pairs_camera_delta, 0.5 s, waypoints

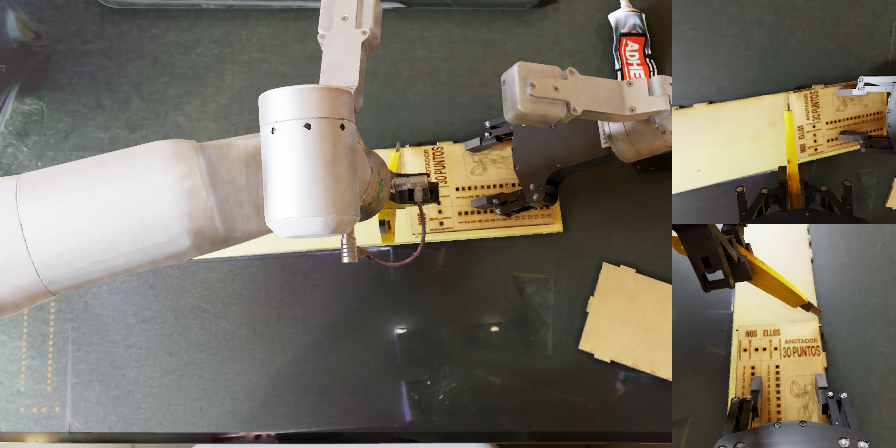R 142 -49 892, -71 23 66, -8 -97 25, 49. L 46 -22 830, 24 6 97, 97 -7 -24, 10. Camera 871, 0 -26 -97

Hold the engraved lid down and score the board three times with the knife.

R: position x=+1 y=+5 z=+4 rotation rx=-0.5 ry=+0.4 rz=-0.1 grip=+1 | L: position x=+2 y=+3 z=+6 rotation rx=+0.1 ry=-0.1 rz=+0.1 grip=-10
